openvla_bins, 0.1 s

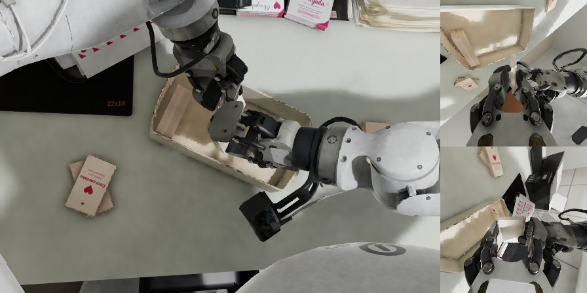R 4 -17 719, -88 -16 44, -30 -52 -80, 62. L 9 -71 725, 30 52 80, 88 17 -44, 11. Camera 876, 20 -18 -96

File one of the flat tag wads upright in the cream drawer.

127 129 128 128 128 128 139 128 128 128 128 128 128 0
